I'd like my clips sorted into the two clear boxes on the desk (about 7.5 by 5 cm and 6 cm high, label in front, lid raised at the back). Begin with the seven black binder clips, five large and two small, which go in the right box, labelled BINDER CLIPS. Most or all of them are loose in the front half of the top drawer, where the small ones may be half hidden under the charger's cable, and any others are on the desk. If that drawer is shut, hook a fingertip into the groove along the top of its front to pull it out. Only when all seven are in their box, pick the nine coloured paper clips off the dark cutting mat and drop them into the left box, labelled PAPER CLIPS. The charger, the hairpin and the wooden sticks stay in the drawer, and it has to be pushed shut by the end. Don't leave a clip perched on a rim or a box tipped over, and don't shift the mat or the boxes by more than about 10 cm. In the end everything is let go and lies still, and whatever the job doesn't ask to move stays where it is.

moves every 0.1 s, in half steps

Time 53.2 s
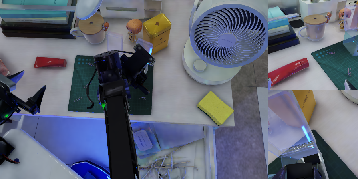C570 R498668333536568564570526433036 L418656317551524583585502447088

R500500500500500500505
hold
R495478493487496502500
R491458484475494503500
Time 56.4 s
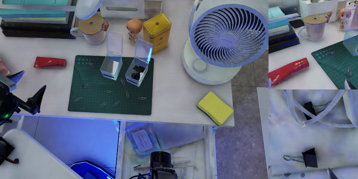C570 R508720229493597476594499466064 L418656317551524583585502447088

R498500497
hold
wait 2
R494502492513484498500
R487506485525468495500
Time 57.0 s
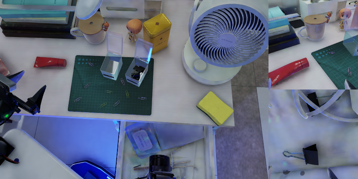C570 R507720227493597477595500469065 L418656317551524583585502447088

R493520497523476494500
R500532514514490495500
R506532515508498497500
R505526507
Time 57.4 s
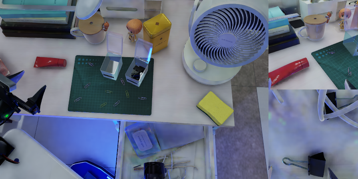C570 R506724226496599485598501479065 L418656317551524583585502447088

R503514505503500498460
R503506505503500498460
R503502505502500499460
R503502505502500499466
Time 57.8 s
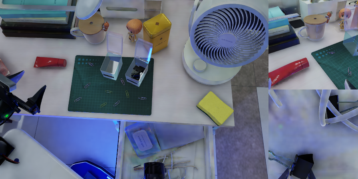C570 R506726227496599486598501480020 L418656317551524583585502447088

R502502503501500497481
R502502503501500497481
R504502502501500497481
R504502502
R504502502
R504502502
R504502502
R504502502
R504502502
R504502502
R504502502
R504474502503496498490
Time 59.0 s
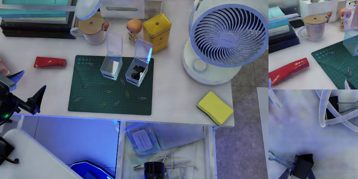C570 R506726227496599486598501480020 L418656317551524583585502447088

R505448504506492498490
R499420513517466503490
R496410515525440505490
R492404556526432502490
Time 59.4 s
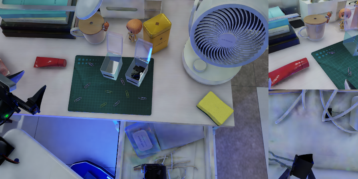C570 R507710231499600499600501503020 L418656317551524583585502447088

R487404594522436497490
R485404617524440496490
R485404609523440494490
R486408611522442493490
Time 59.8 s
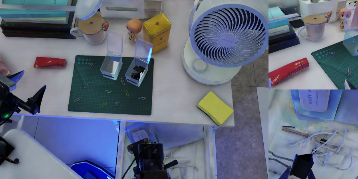C570 R505693254500599516592494539020 L418656317551524583585502447088

R485410617520442491490
R485416624520446491490
R485422624519448489490
R484430629518450488490
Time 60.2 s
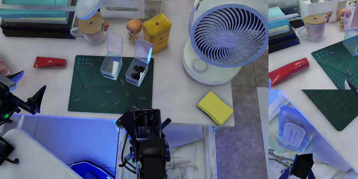C570 R503677279500595530574480565020 L418656317551524583585502447088

R484434632520452486490
R483438635519454485490
R484440637519456485490
R483440638519456485490
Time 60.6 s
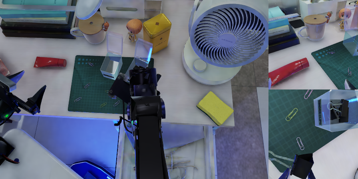C570 R502667307500591542551464578020 L418656317551524583585502447088

R483440635518458483490
R484446625519456482490
R486454614519454482490
R487484567518460483490
